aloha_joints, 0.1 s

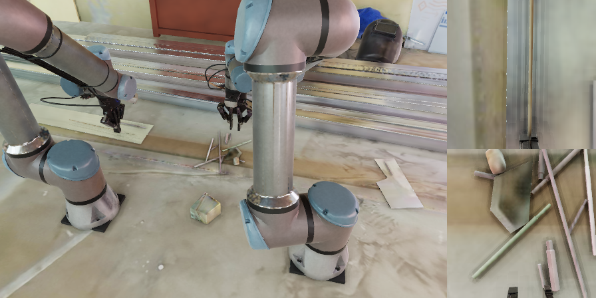R joints 112 -72 112 -130 -90 24, 444 -13 52, 0 0 -100, 3 100 0, 25. L joints 84 -93 141 -139 -90 88, 350 425 32, 0 -1 -100, 100 -7 0, 2. Camera -533 -204 795, 74 18 -65, 23 -97 0
[1.463, -1.622, 2.469, -2.419, -1.566, 1.542, 0.03, 1.950, -1.259, 1.959, -2.266, -1.567, 0.412, 0.28]

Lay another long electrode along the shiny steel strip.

[1.463, -1.622, 2.469, -2.419, -1.566, 1.542, 0.00, 2.013, -1.246, 1.950, -2.269, -1.567, 0.325, 0.28]
